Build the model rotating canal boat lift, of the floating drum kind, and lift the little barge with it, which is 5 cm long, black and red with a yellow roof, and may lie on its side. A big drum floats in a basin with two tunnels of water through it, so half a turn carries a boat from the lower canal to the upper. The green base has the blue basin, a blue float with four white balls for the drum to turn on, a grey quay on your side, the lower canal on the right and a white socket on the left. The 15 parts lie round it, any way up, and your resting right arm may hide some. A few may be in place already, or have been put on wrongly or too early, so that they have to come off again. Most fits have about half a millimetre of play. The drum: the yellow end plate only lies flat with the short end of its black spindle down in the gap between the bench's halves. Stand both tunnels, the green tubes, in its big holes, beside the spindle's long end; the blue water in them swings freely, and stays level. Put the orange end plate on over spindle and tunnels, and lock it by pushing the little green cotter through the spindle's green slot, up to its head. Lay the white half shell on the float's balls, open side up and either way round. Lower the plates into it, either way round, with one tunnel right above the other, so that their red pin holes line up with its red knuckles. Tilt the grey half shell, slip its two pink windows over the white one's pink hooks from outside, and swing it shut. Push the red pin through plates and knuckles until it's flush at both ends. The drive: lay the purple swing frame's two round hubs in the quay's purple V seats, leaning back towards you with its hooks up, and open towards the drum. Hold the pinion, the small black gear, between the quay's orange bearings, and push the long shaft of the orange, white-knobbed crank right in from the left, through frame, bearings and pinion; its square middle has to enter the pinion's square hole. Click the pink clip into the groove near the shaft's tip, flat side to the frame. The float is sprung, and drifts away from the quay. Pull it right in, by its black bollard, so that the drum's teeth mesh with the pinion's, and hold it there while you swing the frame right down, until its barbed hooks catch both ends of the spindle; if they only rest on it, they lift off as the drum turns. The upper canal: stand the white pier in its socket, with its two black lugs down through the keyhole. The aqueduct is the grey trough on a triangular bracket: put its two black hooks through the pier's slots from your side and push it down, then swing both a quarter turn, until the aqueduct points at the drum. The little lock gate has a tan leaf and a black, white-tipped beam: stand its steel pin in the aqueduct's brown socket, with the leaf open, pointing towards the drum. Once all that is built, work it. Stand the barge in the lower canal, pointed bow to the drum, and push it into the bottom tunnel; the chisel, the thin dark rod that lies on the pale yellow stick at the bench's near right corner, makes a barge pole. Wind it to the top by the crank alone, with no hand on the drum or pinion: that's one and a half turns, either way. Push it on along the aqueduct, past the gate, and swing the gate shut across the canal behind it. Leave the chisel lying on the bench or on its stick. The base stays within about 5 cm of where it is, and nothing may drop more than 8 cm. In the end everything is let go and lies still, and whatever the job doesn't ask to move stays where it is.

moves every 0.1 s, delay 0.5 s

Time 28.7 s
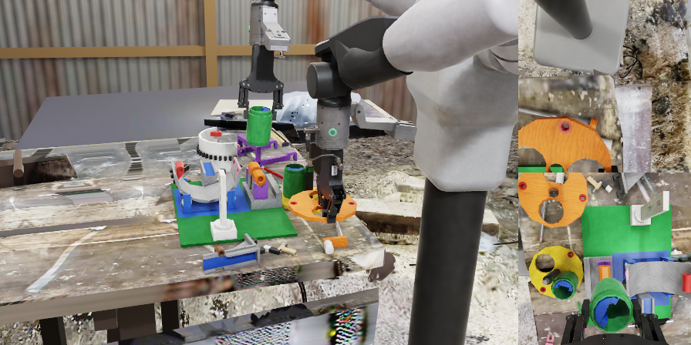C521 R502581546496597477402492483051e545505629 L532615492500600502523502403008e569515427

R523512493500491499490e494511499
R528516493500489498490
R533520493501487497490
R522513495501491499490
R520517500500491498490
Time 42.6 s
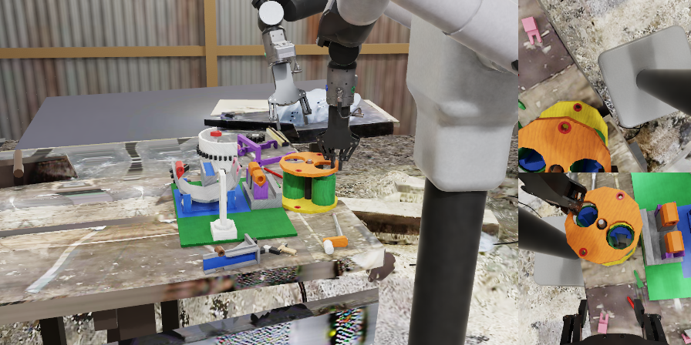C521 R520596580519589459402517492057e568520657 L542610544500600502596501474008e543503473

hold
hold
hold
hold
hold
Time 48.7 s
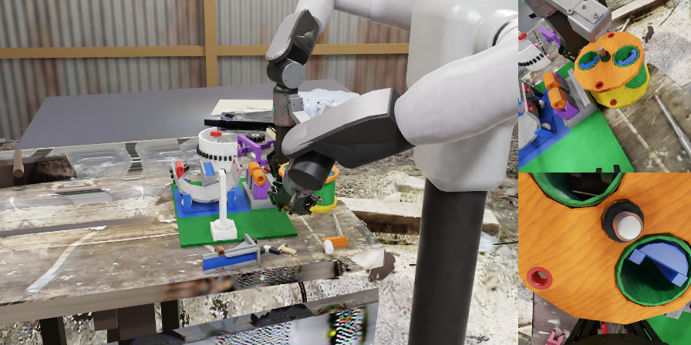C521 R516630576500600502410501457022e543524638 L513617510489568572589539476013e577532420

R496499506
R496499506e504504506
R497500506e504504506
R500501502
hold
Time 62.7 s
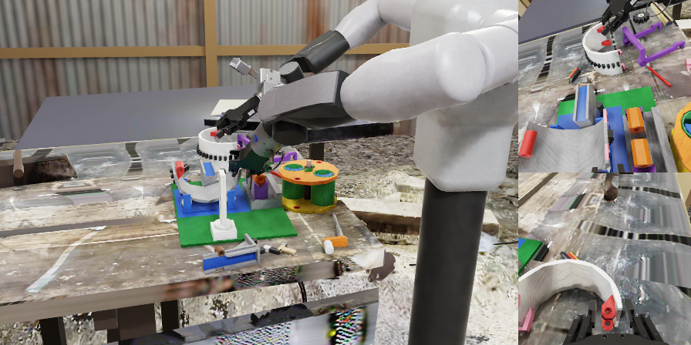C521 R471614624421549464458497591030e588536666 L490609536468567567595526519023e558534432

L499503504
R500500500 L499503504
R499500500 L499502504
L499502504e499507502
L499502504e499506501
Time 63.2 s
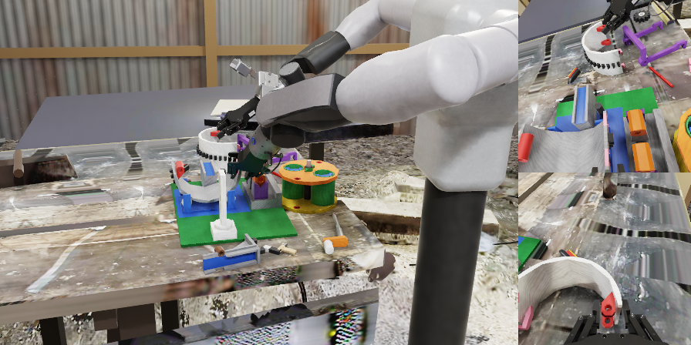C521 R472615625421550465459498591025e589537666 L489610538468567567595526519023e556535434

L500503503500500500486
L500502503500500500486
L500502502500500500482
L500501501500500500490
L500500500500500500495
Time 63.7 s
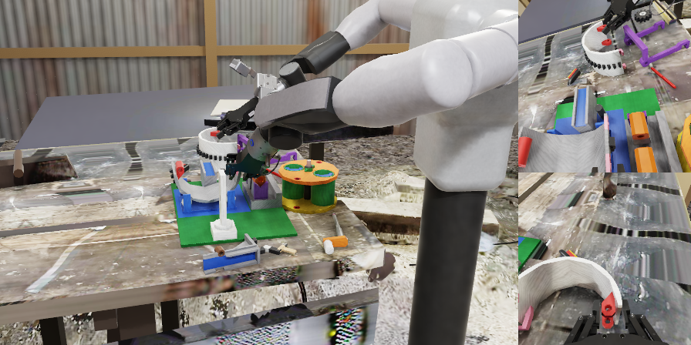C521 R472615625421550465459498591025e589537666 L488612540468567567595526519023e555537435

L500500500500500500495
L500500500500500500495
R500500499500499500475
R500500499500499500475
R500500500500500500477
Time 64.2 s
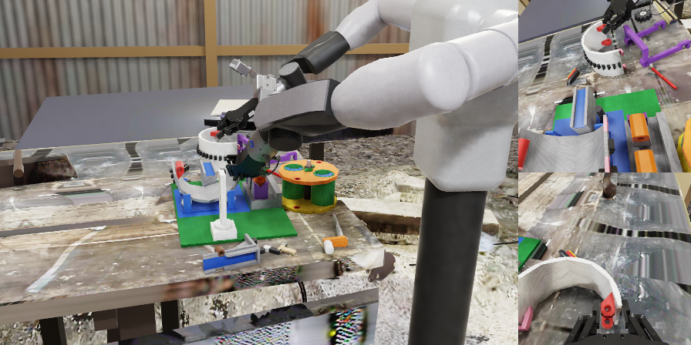C521 R472615625421550465459498591025e589537666 L488612541468567567595526519007e555538436

R500500500500500501477
R500500500500500501477
hold
hold
hold
hold
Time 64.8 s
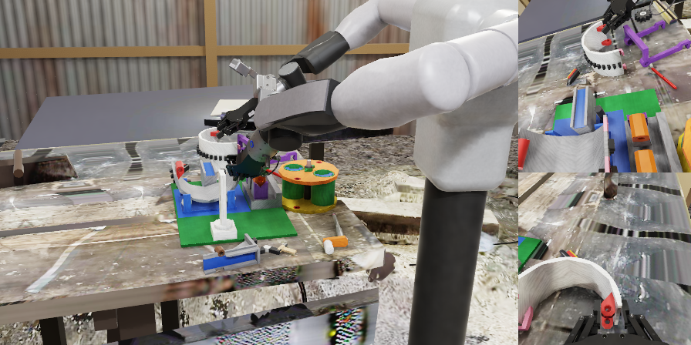C521 R472615625421550465458498591023e589537666 L488612541468567567595526519007e555538436

hold
L500496500
L500493500
L500489500
L500488500
L499487500
L500488500
L500487500
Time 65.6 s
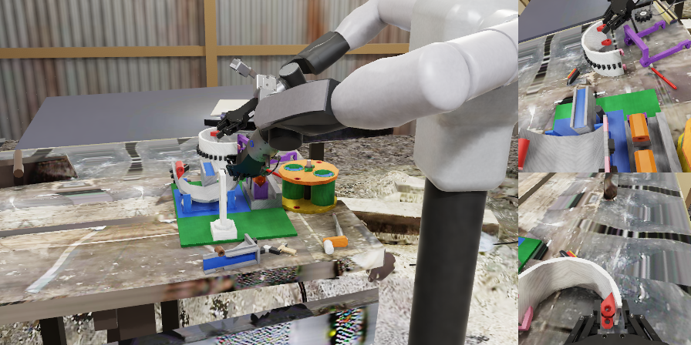C521 R472615625421550465458498591023e589537666 L488612540468567567595526520007e555537436

L500488500
L499491500
L499495500
L500498500
hold
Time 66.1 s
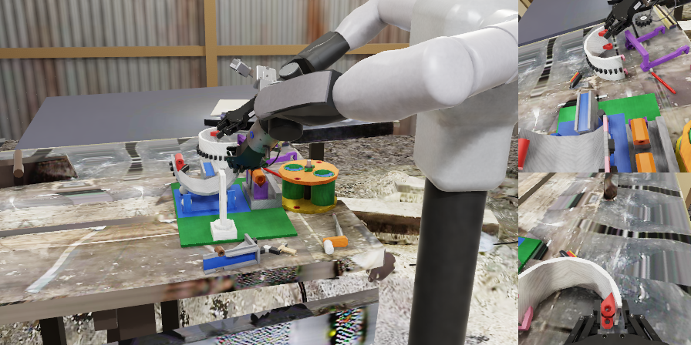C521 R472615625421550465458498591023e589537666 L489608540468567567595526520007e556536435

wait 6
R500489500 L501497494498504507495
R500478500 L502493489495507514495
R499470499502495507490 L503493485494508515495
R498470498505491513490 L503493486495509515495
R500475498506490515490 L503494485495508516495
R500475497506489515490 L504494485494508516495
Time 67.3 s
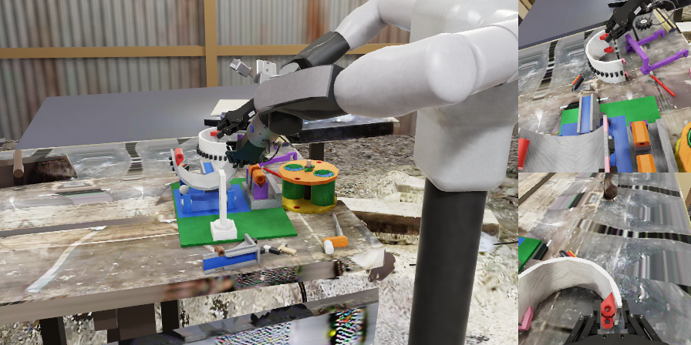C521 R472615625421550465458498591023e589537666 L488605540467566567594528518007e557534434

R500477498506489515490 L504494485494508516495
R500476498506490515490 L502493485495508516495e517504488
R501477496506490515490 L503494485495508515495e518506488
R501478495506490515490 L504495486495508515495
R500478494507490515490 L504495486494508515495
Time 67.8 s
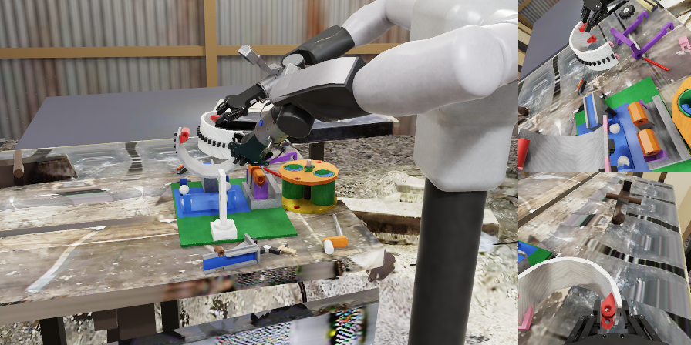C521 R472602623418539458448482584023e594537667 L489601533459562567584555500007e563532429

R501479493507490514490 L503495485494508515495
R500478492507490515490 L502494485495508516495
R500477491507490515490 L503495485495508516495
R500478490508490515490 L504496485495508515495
R500478490508490515490 L503496486495508515495
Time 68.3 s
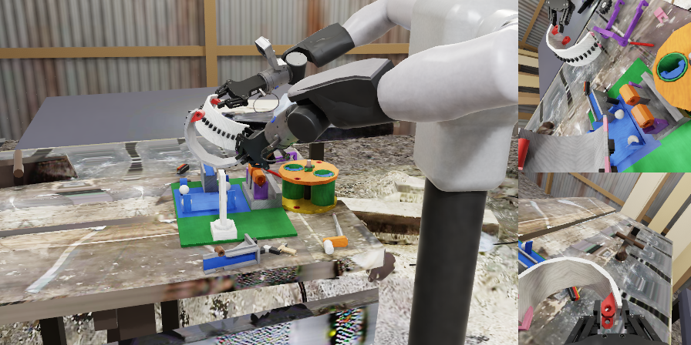C521 R472591620419523445441458569023e595537667 L491597526452556568562576481007e571532423

R500479489507490515490 L502496485494508515495
R500479488507490515490 L502496484494508515495e516507494
R500480487508490515490 L501496484495508516495e516508494
R500480486508490515490 L502497484495508516495
R500481486508490515490 L502499484495508515495
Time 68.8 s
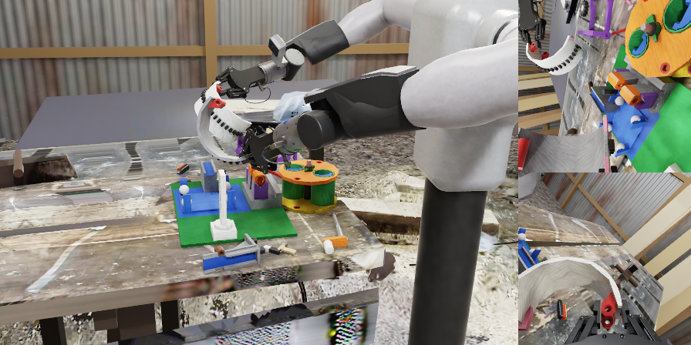C521 R474581615427511433444434550023e592537667 L492594519448548570533588465007e579532419

R501482485508490515490 L502499484495508515495
R501483485508490515490 L502500484495507515495
R501483484508490515490 L503500484495507515495
R501484483508490515490e488505497 L503500484494508515495
R501485483508490515490e488505496 L502500484494508515495
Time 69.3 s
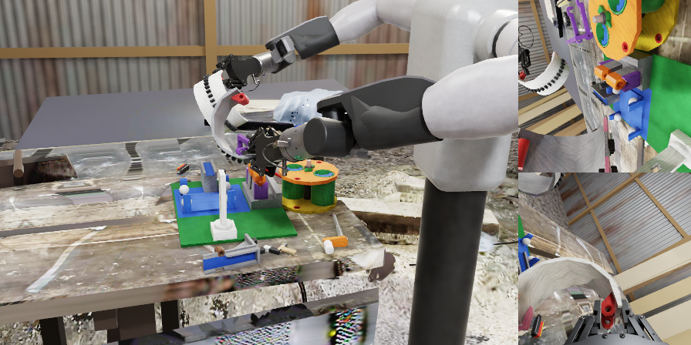C521 R475572608439504421457415529023e586536666 L494591513446539575499588453007e586534417

R502489483508490514490 L501500484495508516495
R502490482508490514490 L501500484495507516495
R502488481508490514490 L502501483494507515495
R502490481508490514490 L503501484494508515495
R502491481509489514490 L502501484495508515495
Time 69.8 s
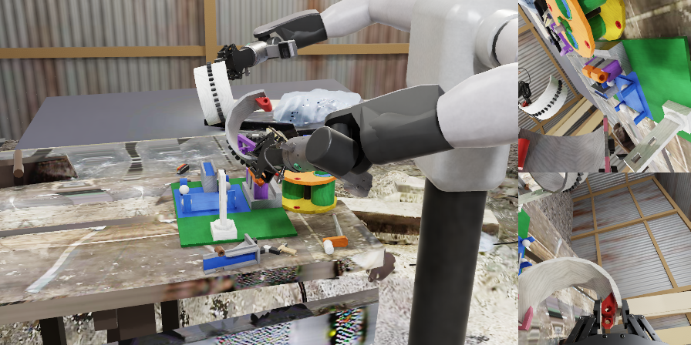C521 R476565601453503412476403509023e581536665 L495590506448532579469579447007e590534415

R502492481509489514490 L502501484495508515495e502506500
R501492480508490514490 L502502484494508516495e502506500
R501493480508490514490 L502500484495507516495
R500494488505494509490 L501502490497504508495
R499494496500498503490 L500502496
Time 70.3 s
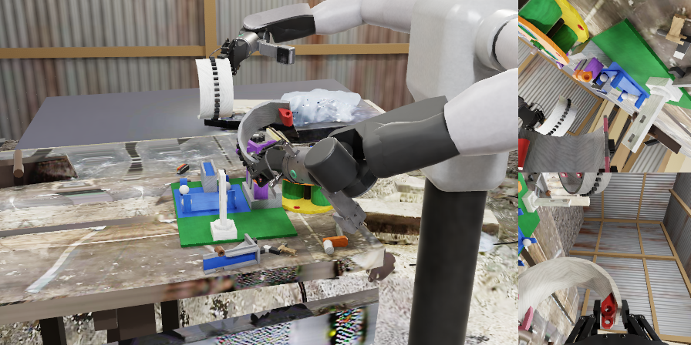C521 R478561591471509405504401489023e573536662 L497588498453525585437558448007e592535415

R499497500
R499498500
hold
hold
hold
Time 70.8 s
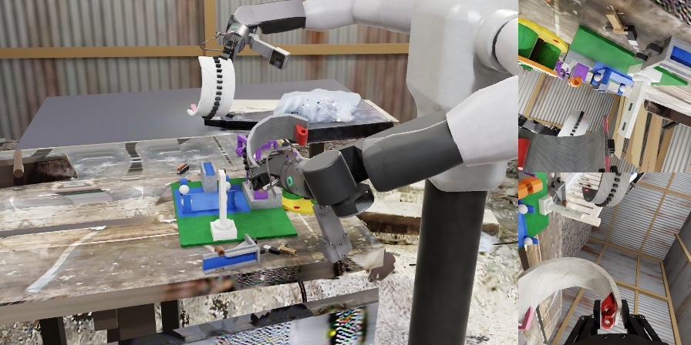C521 R479559583483518403525406478023e567536659 L498588492457522588421538452007e593536415

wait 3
R501501492504496506490 L500500497499502504495
R503501484508491511490 L501500494497504508495
R503499479509489513490 L500500493497504508495
R502499480509489514490 L500499494498503506495
R503501480509488514490 L499499496499502504495
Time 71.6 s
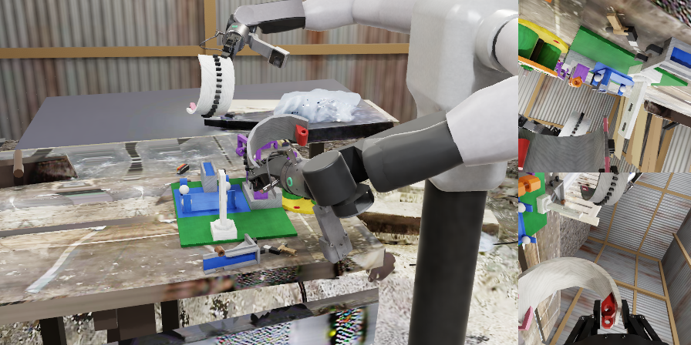C521 R479559583483517403525406479023e566536659 L498589492457522588421538452007e593536415

R503502480509488514490 L499499497
R503505480510488513490
R503507481510488513490e486485488
R503508481509488513490e487485488
R504510483510488513490
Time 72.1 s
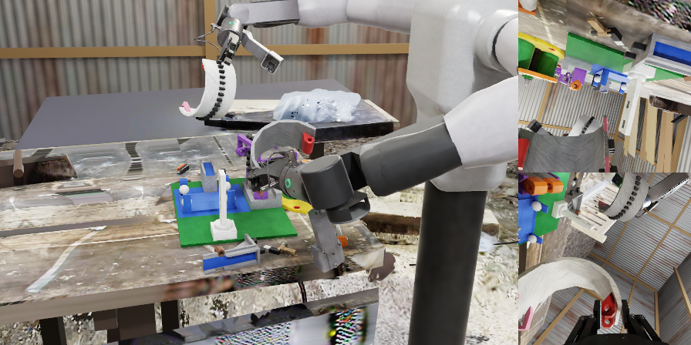C521 R480561575494530405547416471023e561534655 L499589490461521590415528456007e592537415

R504511483510488512490
R504513483510487512490
R504515484510487512490
R503516485509487512490
R503517486509487512490
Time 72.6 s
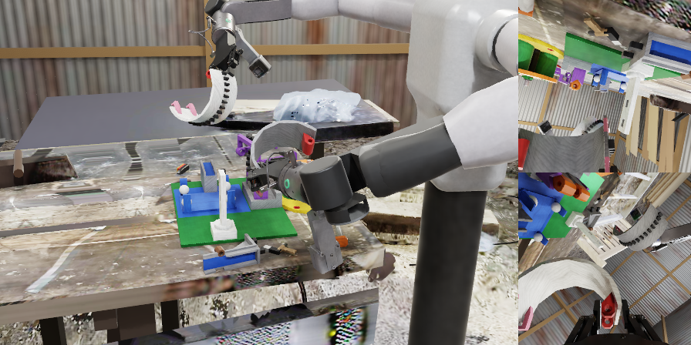C521 R482564567504544410568433470023e554530650 L498588490461521590414527457007e592537415

R504519486510487512490
R504520488510487512490
R503521489509486512490
R503523491509486512490
R503525491509486512490e492490486
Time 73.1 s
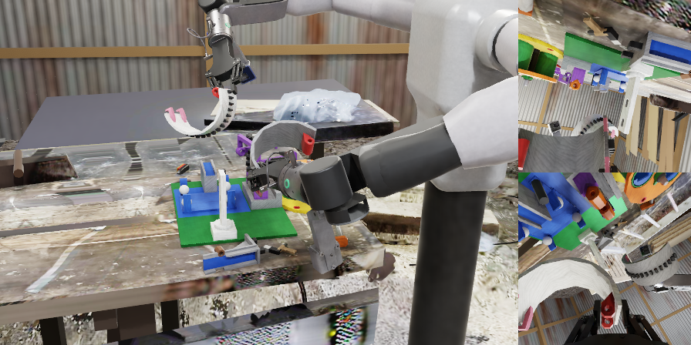C521 R483573559511562423588458479023e547526643 L498588490461520590414527457007e592537415

R503525493509486511490e493490486
R502526496510486511490
R501527497509486512490
R502528497509486512490
R502525499505492506490
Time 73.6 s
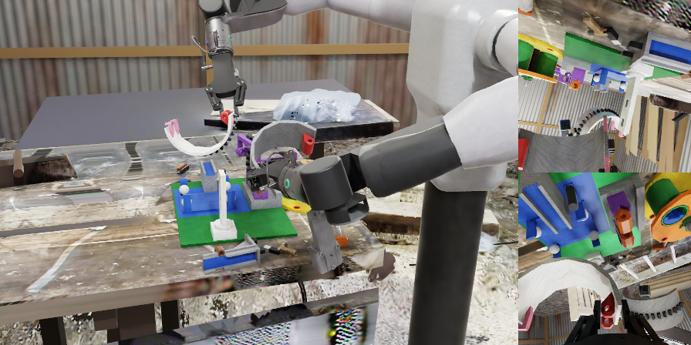C521 R484583553512577437598481496023e543524637 L498588490461520590414527457007e592537415

R503521500501497501490
R501518502e498499496
R500514502e498496495
R499509502
R499507501
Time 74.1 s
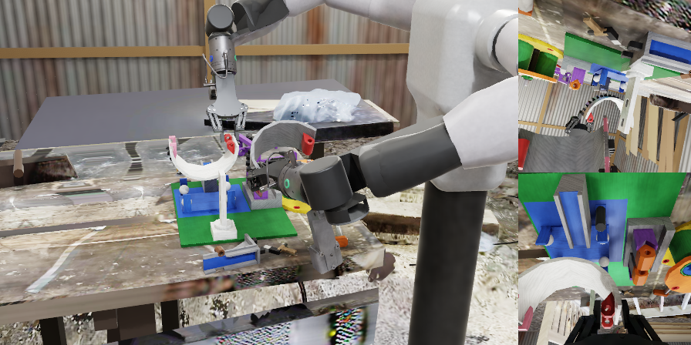C521 R484596551509587452599500517023e540521631 L498588490461520590414527457007e592537415

R500505501
R500505501
R500503501
R500502501
hold
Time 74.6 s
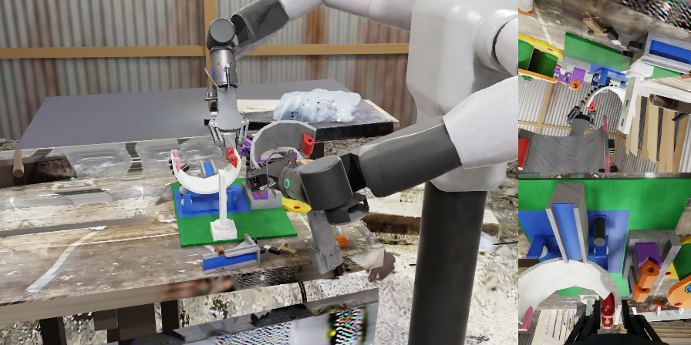C521 R484603551509588453598500519023e539522630 L498588490461520590414527457007e592537415

hold
R500504501
R500506502
R500506502
R500506501
R500507501
R500507501
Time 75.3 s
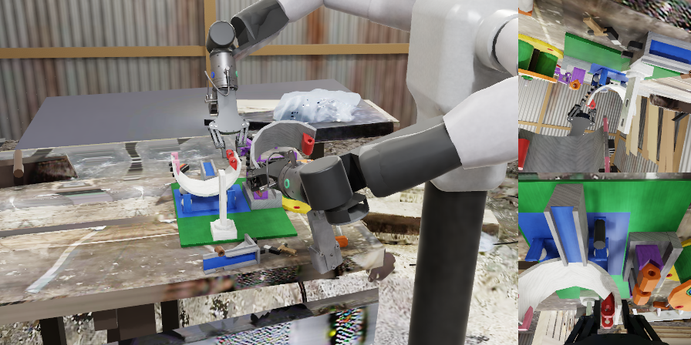C521 R484604551509588453598500518023e539522630 L498588490461520590414527457007e592537415

R500504501
Re499497497
hold
hold
hold
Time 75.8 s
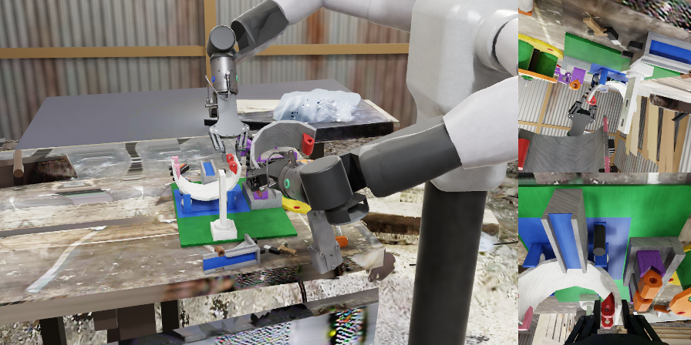C521 R485607552509588453598500518023e538523630 L498588490461520590414527457007e592537415

hold
R500500500501500500514
R500500500501500500507
R500500500500500500505
hold
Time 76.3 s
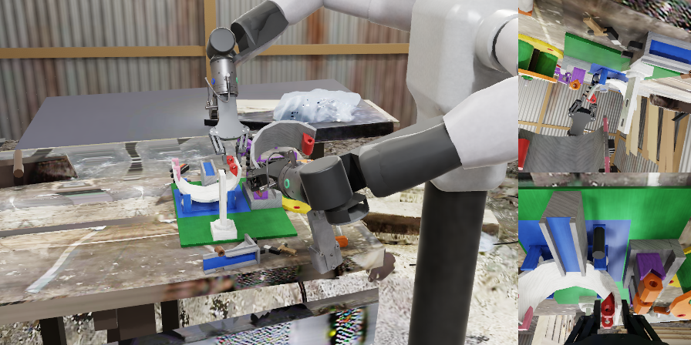C521 R485608552509588453598500519023e538523629 L498588490461520590414527457007e592537415

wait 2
R499491506
R498481511
R496474514
R496474514
R498478510499506495500
R499481506498512490500
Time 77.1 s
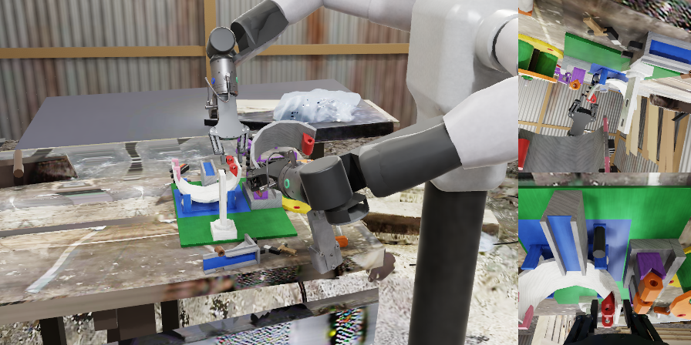C521 R485607552509588453598500519030e538522629 L498588490461520590414527457007e592537415

R502482502498514488500
R503482499498515488500e502491499
R506482496498515488500e503490500
R508483495499514489500
R511482491499514488500
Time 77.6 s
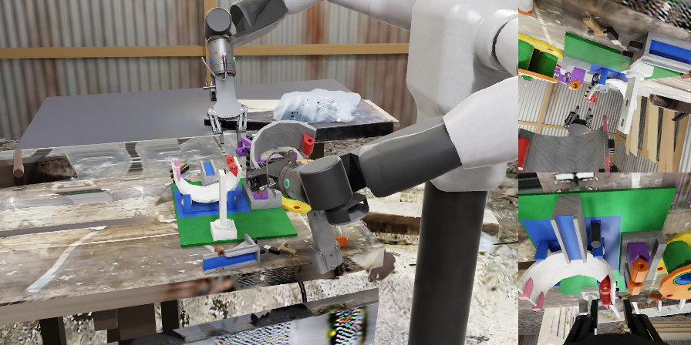C521 R484597558511587452599494513030e541518632 L498588490461520590414527457007e592537415

R512482489498514488500
R513482486498514488495
R515483485498514488495
R516484483498513488495
R517484482498513488500
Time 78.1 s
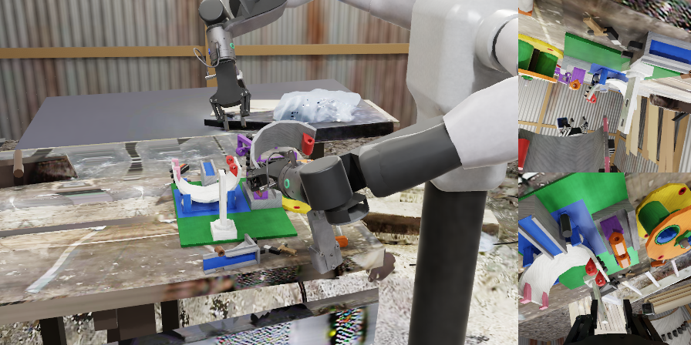C521 R487588556517582445595472487030e542516633 L498588490461520590414527457007e592537415

R517485481498514488500
R518487480498514488500
R518490480498513488500e506487501
R518491480498513488500e507479498
R515493482500513489495
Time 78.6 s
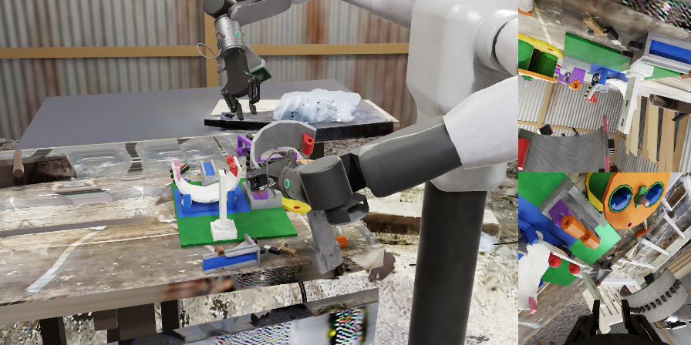C521 R494580548518575437580451465025e544515635 L498588490461520590414527457007e592537415

R516494481499513489495
R515496481499513488500
R514499484499512489500
R509500490500507494500
R507502491500507494500
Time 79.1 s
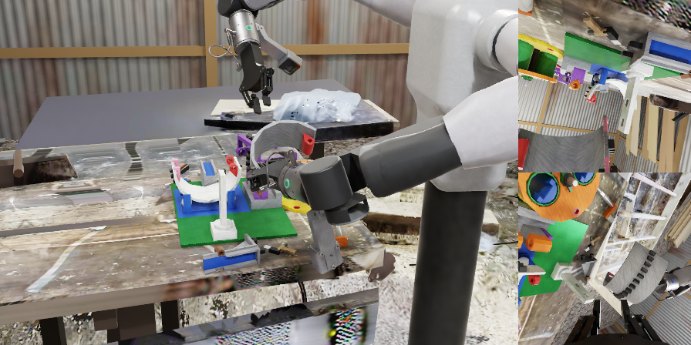C521 R502574538517568429554433449023e547511637 L498588490461520590414527457007e592537415

R505501489499508493500
R507503491500507493500e499505503
R505502494500505495500e499509505
R505502494499504496500
R504503494499505495500
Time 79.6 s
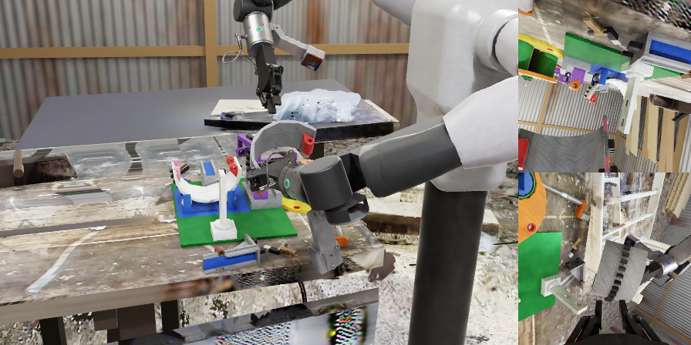C521 R507572529513563423530424443020e549505635 L498588490461520590414527457007e592537415

R504503494499505495500
R503504494500505495500e498507503
R503504494500505495500e498509503
R503502495499503497500
R503501498
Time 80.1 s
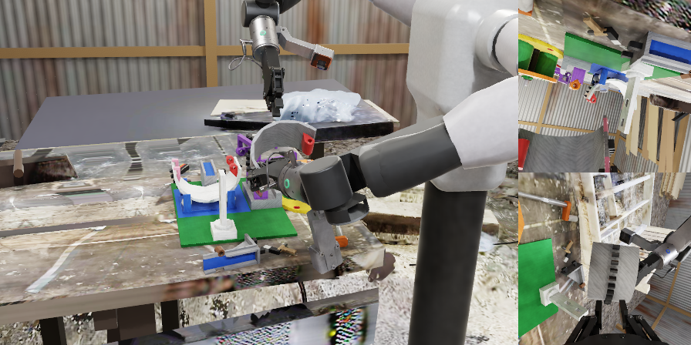C521 R509572526510561421515421441020e549506636 L498588490461520590414527457007e592537415

R502500499
hold
hold
R503504493
R503508488
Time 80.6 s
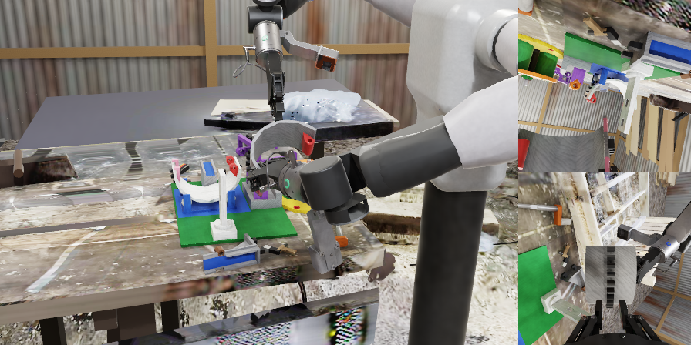C521 R509574523508559420505420441020e548508636 L498588490461520590414527457007e592537415

R505509487
R503508489
R503506491
R502505493e494507497
R501504494e495507498
R500505494
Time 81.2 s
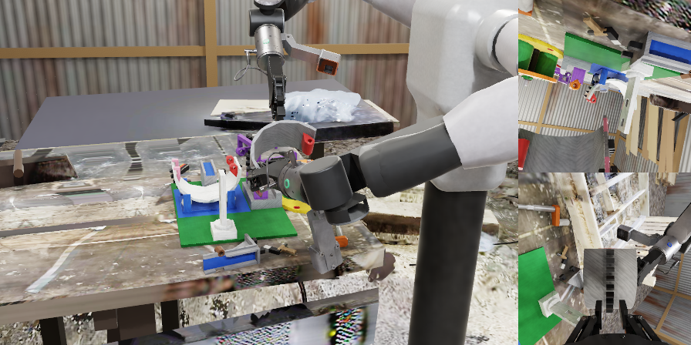C521 R510576520507559420505420441020e547508635 L498588490461520590414527457007e592537415

R500505494
R501503495
R500502497500499500491
R500501497500499500491
R500501498499500500483
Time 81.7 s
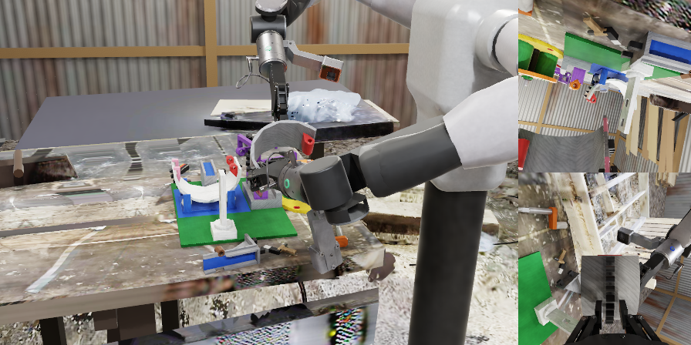C521 R511578517508559420505420441020e545510633 L498588490461520590414527457007e592537415

R500500499499500500487
R500500500500500500490
R500500500500500500490
R500500500500500500490
hold
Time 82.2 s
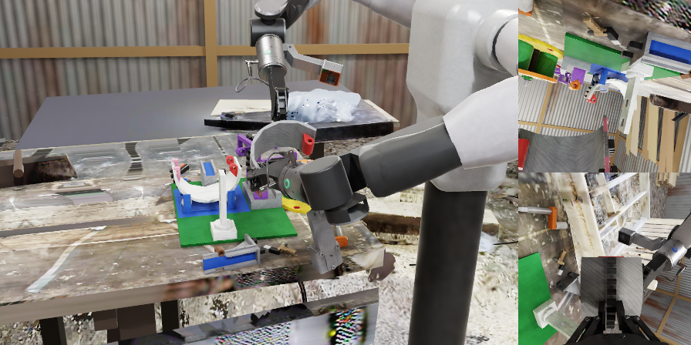C521 R511580515508560420505420441012e543511631 L498588490461521590414527457007e592537415

hold
hold
hold
L500500500500500501514
L500500500500500501507
L501501500500500500505
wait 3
L509497479
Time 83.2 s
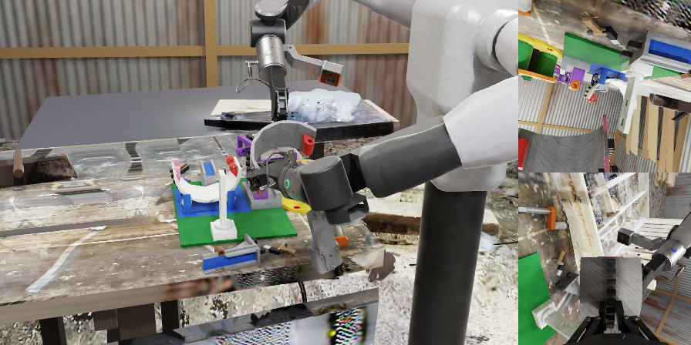C521 R511580515508559420505419441011e543511632 L498588490461520590414526457011e592537415

L518492459
L509490466503497493506
L499491485507496487506
L498492498508497485507
L498495500508497484500
R491495520502502502490 L500496504508498483506
R482491541505505505490 L501498505508498483500
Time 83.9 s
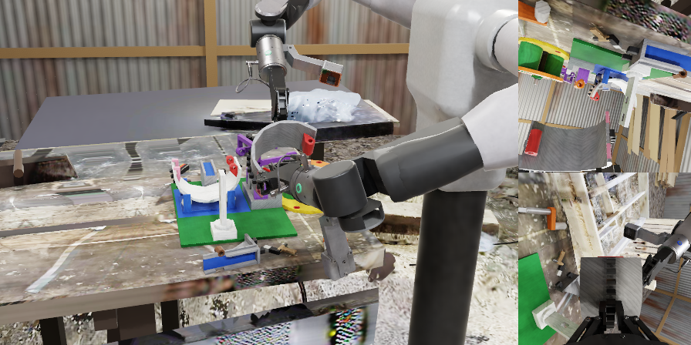C521 R511580515508559420505419441010e543511632 L503587481462520590415529457015e597536414

R476488551505506506490 L503500508508498483506
R477487551505506506490e525505532 L505503510507498483500
R476490552505507506490e525510531 L506505513507499482505
R477491550504506506490 L507506513507499482500
R477496551505506506490 L509508515506498482505e502505500
